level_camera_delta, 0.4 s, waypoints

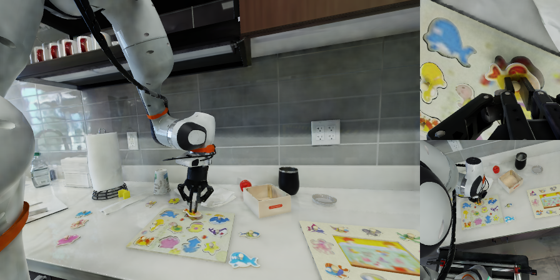R -83 312 593, -20 98 -2, 97 20 13, 11. Camera 352, -1 11 99, 100 7 0

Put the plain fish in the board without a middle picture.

R502504504501500501489
